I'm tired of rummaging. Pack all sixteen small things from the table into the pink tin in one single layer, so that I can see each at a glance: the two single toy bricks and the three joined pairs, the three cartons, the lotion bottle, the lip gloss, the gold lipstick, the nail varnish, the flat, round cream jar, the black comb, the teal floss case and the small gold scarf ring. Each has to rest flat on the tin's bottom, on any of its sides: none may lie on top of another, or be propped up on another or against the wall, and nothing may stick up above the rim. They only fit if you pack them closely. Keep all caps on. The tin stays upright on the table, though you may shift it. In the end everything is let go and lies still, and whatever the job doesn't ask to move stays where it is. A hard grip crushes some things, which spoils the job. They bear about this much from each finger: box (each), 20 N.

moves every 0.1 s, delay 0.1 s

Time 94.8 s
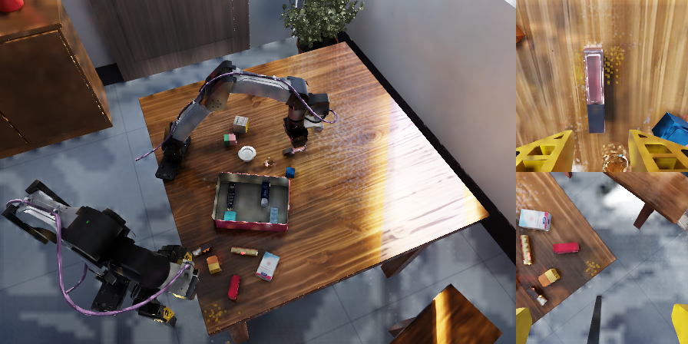C557 R458696302544589489474501403093 L533754450505600499533497406034

L502497505
L501498503
hold
hold
hold
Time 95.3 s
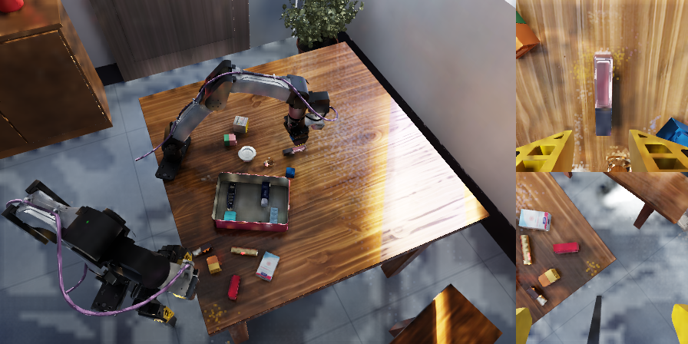C557 R458696302544589489474501403093 L534753452506600501534499406034

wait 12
L501505499
L503508499500501499500
L504519498
L505527497500501498500
L505528497
L506528497
L507524497500502497500
L505523496
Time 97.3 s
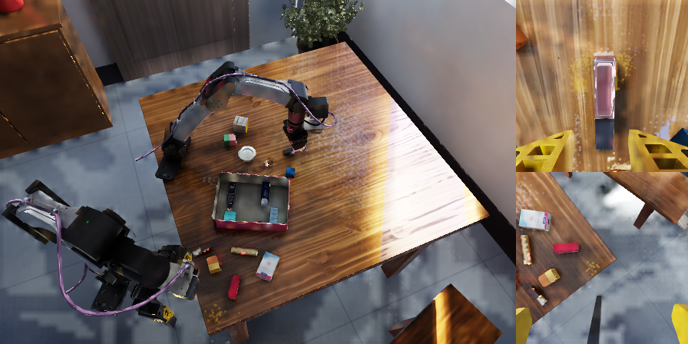C557 R458696302544589489474501403093 L533759452505600501534499406034

L504521496
L505519496
L505515496
L502515496500502500500
L500516496
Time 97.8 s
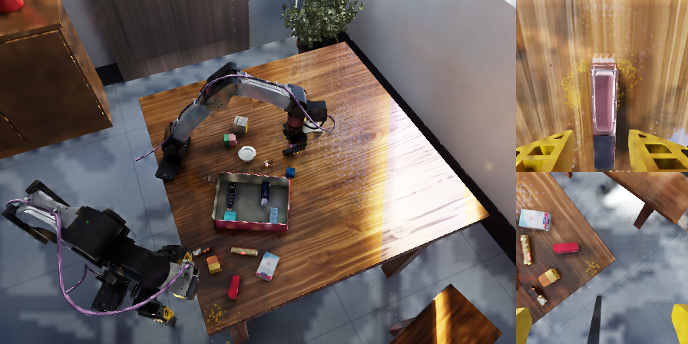C557 R458696302544589489474501403093 L533764452506600501534499406034

L497517496500502502500
L497516496
L499513496
L500511496
L501510496
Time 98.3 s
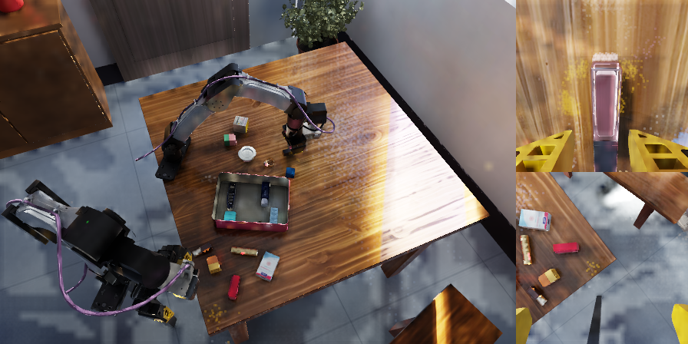C557 R458696302544589489474501403093 L533766452504600501534500406034

L501510496
L501510497
L500509498
L501505498
L501501498
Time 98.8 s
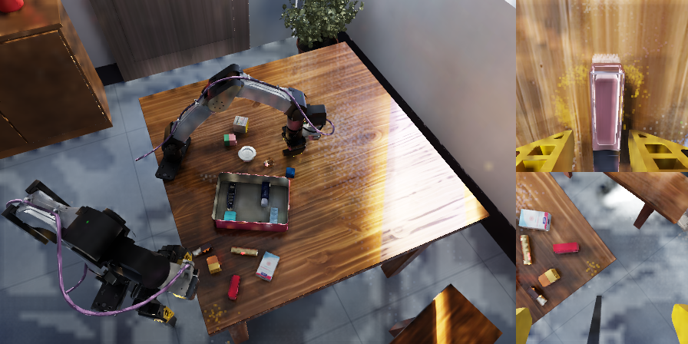C557 R458696302544589489474501403093 L532768452504600501534500406034

L502499498
L501499498
hold
hold
hold
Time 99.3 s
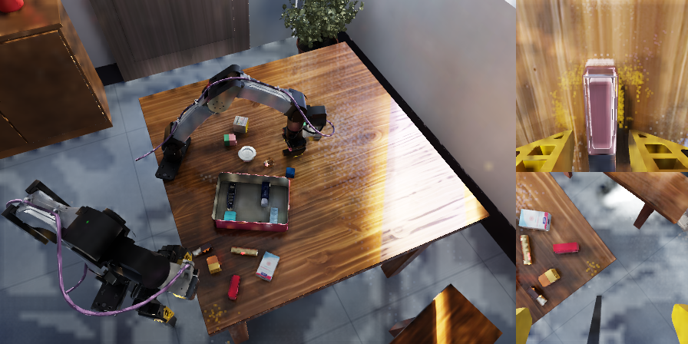C557 R458696302544589489474501403093 L533768451504600501533499406034

hold
L500499500500500500478
L500499500500500500478
L500499501500500500488
hold
hold
